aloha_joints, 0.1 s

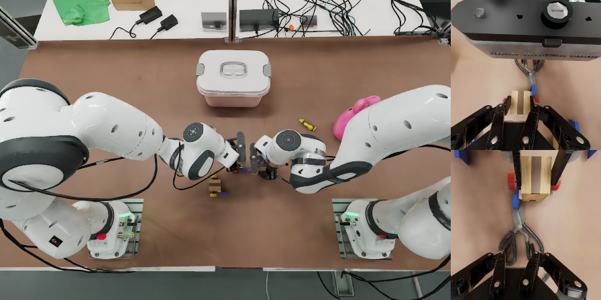R joints 38 16 18 -148 -22 164 -14, 217 -144 11, 0 0 -100, 100 1 0, 46. L joints -36 26 -30 -137 -28 182 56, 240 -6 51, 0 -43 -90, -100 -1 0, 43. Camera -8 36 932, 32 1 -95, -1 -100 -1
[-0.629, 0.451, -0.532, -2.386, -0.496, 3.183, 0.977, 0.52, 0.670, 0.284, 0.308, -2.576, -0.381, 2.860, -0.248, 0.55]

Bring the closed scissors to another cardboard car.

[-0.629, 0.451, -0.532, -2.386, -0.496, 3.183, 0.977, 0.05, 0.664, 0.269, 0.318, -2.583, -0.365, 2.850, -0.258, 0.45]
